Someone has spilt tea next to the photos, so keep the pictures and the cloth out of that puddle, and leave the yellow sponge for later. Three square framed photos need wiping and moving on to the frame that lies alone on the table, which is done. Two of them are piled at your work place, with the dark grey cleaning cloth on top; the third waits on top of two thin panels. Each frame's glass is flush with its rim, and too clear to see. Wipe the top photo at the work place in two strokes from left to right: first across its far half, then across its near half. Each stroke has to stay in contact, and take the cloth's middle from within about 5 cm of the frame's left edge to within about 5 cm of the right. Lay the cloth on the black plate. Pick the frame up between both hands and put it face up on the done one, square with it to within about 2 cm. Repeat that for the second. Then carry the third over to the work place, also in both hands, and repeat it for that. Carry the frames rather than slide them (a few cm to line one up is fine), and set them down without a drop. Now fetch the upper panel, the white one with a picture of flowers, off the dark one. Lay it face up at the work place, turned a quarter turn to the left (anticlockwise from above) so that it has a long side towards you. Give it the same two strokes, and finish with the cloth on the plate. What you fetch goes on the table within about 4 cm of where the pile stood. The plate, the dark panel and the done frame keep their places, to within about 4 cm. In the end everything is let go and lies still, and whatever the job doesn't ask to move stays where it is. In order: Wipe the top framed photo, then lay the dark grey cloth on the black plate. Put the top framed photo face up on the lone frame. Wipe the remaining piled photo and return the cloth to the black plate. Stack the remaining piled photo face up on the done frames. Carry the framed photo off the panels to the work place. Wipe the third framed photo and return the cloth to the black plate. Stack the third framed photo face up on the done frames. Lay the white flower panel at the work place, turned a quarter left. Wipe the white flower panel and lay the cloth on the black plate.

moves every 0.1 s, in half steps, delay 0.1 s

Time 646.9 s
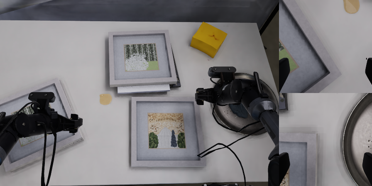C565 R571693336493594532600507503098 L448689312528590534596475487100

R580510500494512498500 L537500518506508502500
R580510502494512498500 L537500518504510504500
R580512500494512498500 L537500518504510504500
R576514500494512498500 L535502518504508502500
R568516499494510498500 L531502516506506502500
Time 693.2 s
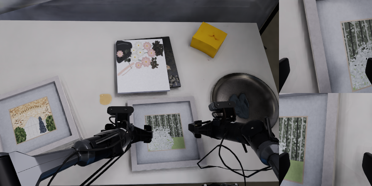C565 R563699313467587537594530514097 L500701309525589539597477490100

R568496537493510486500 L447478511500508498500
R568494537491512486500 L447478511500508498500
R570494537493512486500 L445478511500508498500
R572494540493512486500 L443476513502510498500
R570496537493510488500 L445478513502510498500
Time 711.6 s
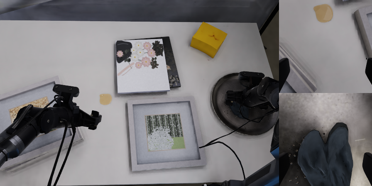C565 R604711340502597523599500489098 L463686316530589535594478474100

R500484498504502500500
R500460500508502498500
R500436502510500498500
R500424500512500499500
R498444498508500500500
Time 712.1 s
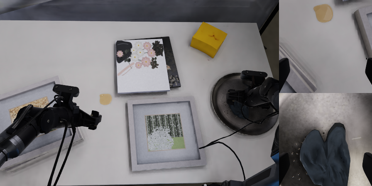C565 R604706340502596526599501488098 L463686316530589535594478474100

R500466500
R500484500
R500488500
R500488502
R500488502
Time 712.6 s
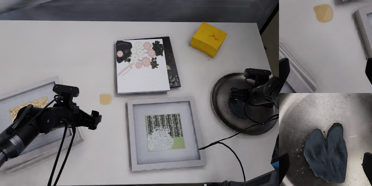C565 R604702339502596529599501488098 L463686316530589535594478474100

R500490502
R502494502
hold
hold
hold
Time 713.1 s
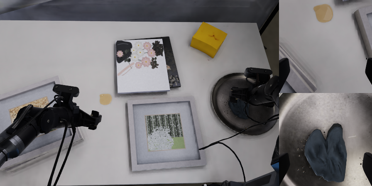C565 R604701339502596529599501488098 L463686316530589535594478474100

hold
R477500487502496504480 L520506495498498500500
R455500474504492508480 L541512490496494498500
R434502461505486512489 L559518487496490498500
R424504456507484514500 L565524485496490500500
R424502458509482514500 L567524487496490500500
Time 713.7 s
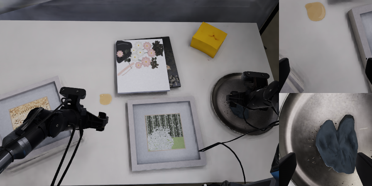C565 R598700335496595531599507492079 L470688315530589534595476478100

R424502460509484514500 L567524487496490500500
R422502458509484514500 L569524487496490498500
R424504458509484512500 L567524485496490498500
R424504458509484512500 L569524485496490500500
R424502456509484512500 L569524485496488500500
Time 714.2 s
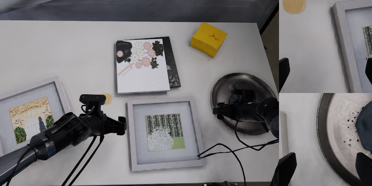C565 R582699325482592536598518504079 L484692312529590534596475486100

R426502456507484514500 L567522485496490500500
R430504459507484512500 L563522487498490500500
R436504461505486512500 L557520487498492500500
R444504465504488510500 L549520488498492500500
R453504470504490508500 L539518490498494500500
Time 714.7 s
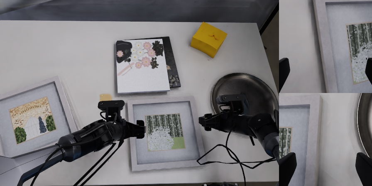C565 R568698318470587539595526515079 L497696309528590534596473493100

R461506474502492508500 L530516491
R473506481500494504500 L518512495
R477506483500494504500 L514510497500498502500
R479506483 L512510497
R479508483500496504500 L512510495
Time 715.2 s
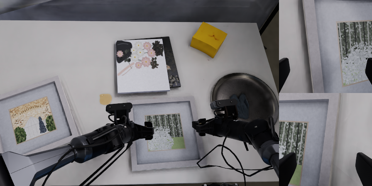C565 R562698314465585540593529520079 L503698308528590534596472497100

R481508483 L510510494
R481508483500496504500 L510510494498500504500
R483506483 L510512494
R487506487 L506510494
R490506490 L500510494
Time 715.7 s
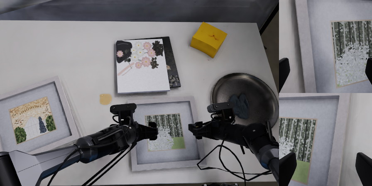C565 R558698312462583540592532523079 L507698308528589535596471497100

R496508492 L494510496
R498508492 L494510496
R498508494 L494510496
R498508494 L494510496
R498506496 L494508496
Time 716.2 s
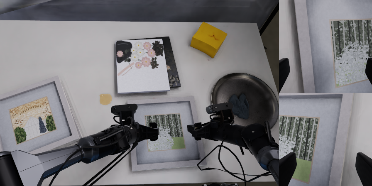C565 R558698312461583540592532524079 L507699307528590534596471498100

R500506496 L496504498
R500504498
hold
hold
hold
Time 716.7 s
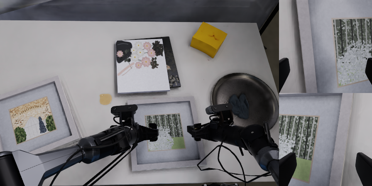C565 R558698311461583540592532523079 L506699307526590534596473498100

R498508500500498500500 L500506500
R498518500 L500512500
R496532498 L502524500
R492544498 L506536498
R492542498 L506542498
R494538500500496500500 L506544496
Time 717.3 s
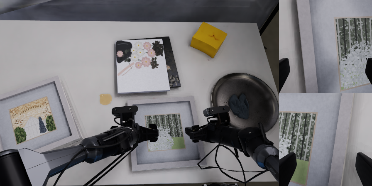C565 R557704311461583539592532522079 L506703307525591534596474498100

R494530502 L506540498
R492528500 L508536498
R496516500 L506524498
R498508498 L502512496
R486502497 L512504497
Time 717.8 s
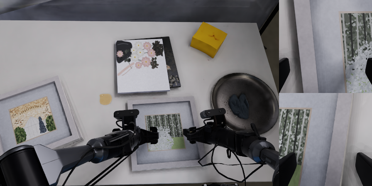C565 R556709311461583540592532522079 L507710308525590534596474498100

R474502495 L522502497
R466500492500496504500 L534498500500500496500
R466498492500496506500 L540490502502502492500
R465496488500494510500 L548480500503504486500
R459492484497488514500 L558472499505508478500
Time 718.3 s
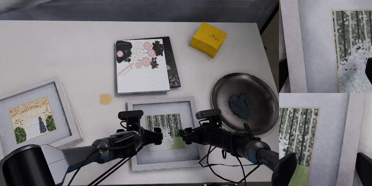C565 R553710311461583539592532523079 L511711307526590534596473498100

R461492484497488514500 L554472499505508478500
R463492484497486514500 L552472499505508480500
R461492484499486514500 L552472499505508480500
R461492484499486514500 L552474497505508480500
R461484486499486514500 L556458499507508478500
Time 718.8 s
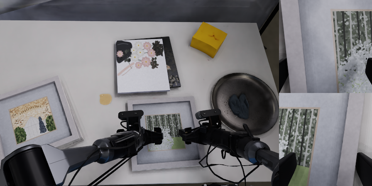C565 R553710311462583540592532523079 L511711307525590534596474498100

R461476488499488514500 L558442501507510476500
R465468486497488512500 L554436501507510478500
R465460486497488512500 L552428503507508478500
R466454490497486512500 L550418504507508478500
R466450490498486510500 L548412504509508478500
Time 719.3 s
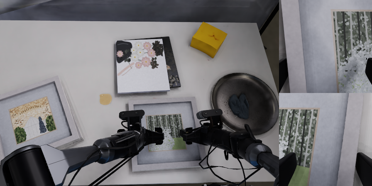C565 R553708310463584540593531520079 L512709307525591534597474498100

R467444488498488510500 L546404504509508478500
R471438487498488510500 L544400504509506478500
R471414489498490510500 L540378504509506478500
R473394489498490508500 L538358502509506478500
R457398488496490508500 L522364501509506478500
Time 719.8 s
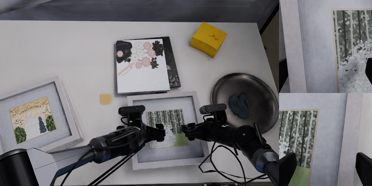C565 R553696312462583542592532521079 L511699307524591534597475499100

R443416487496488506500 L506376500509506478500
R420446488496486506500 L484408501509504476500
R406464491498486508500 L470432503509502476500
R396474497500486508500 L464448504511500477500
R394478505502488508500 L464456506511500477500
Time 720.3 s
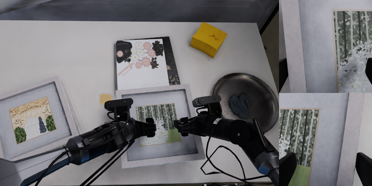C565 R542685311459583538591533526079 L500687306522591535597476503100

R397474515506490506500 L468454508513500475500
R397472517508490508500 L467454512513500475500
R395470519508488508500 L465454514513498475500
R395468519510488508500 L465454514515498475500
R393466519510488508500 L463456516515498477500
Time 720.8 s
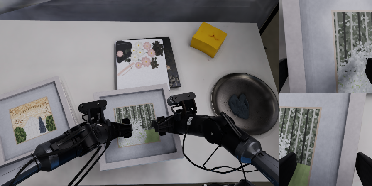C565 R524685312456583534589534531079 L483687305520591536597476508100

R391464519511488511500 L461456518515498477500
R389464519511488511500 L461458520515496479500
R387462519511486511500 L457460522517496479500
R385460518511486513500 L455462522517496481500
R383458516513486513500 L453462524517496483500
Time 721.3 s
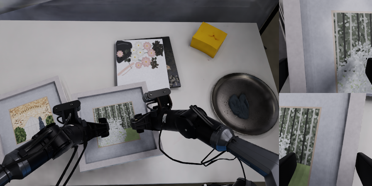C565 R507685314454584530587535536079 L466686305519591537596474514100

R383458514513486513500 L449464524517494485500
R379454514513486515500 L447466521517494485500
R379454512513484515500 L443468519517494487500
R377454510511484515500 L441472517515494489500
R376452506511484515500 L439474517512494491500
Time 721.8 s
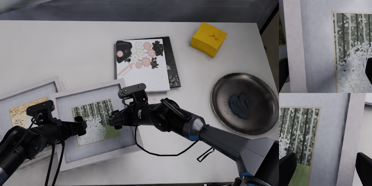C565 R490685317452583528584535541079 L450685305518590539594473520100

R376452504511484515500 L439478515510492490500
R376450502511484515500 L439480513510494490500
R374450498509484514500 L439482511508494490500
R374448496509482516500 L439484509508494492500
R374448494509482516500 L440486507506494492500
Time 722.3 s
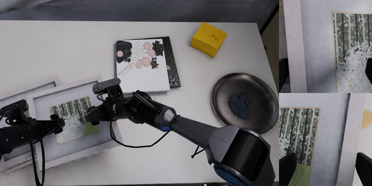C565 R472685320450583524581536546079 L433685306516590540592472526100

R372448492509482516500 L442488505506496490500
R372448488507482516500 L444490505504496490500
R375446486507482516500 L448490507504498490500
R375444484507482516500 L447488509505498488500
R375442480507482516500 L451488510503498488500
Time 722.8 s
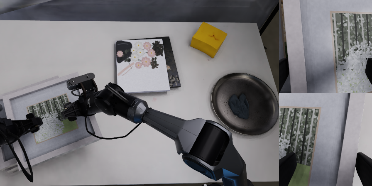C565 R454686323448583521578536552079 L415685306513590543591472531100

R383444474505482516500 L459490510503500486500
R389446471505482516500 L468492508503500486500
R397454467505484516500 L476502507503500486500
R404462463505484516500 L484510507503502486500
R424476462505486516500 L502526506503504484500
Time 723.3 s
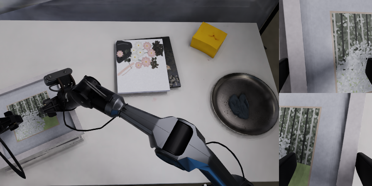C565 R438687326446582517574537556079 L401686307511590543589472535100

R440486461507488516500 L516536507503504486500
R450486460507490514500 L528534505503504486500
R454482462507490516500 L534532502501502484500
R456484460505490514500 L536526498501504484500
R460496458504490510500 L540522496499504482500
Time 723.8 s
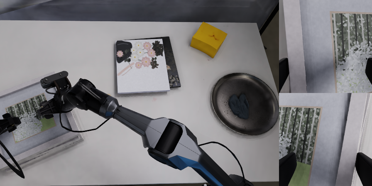C565 R435692326445582517574537557079 L397692308511590543589472535100

R470500468504492506500 L532516496501504486500
R481506479504492502500 L526516493499502488500
R490508490504494500500 L518514491498500490500
R500512502504496498500 L510514490498498494500
R512508507 L501510486498498494500
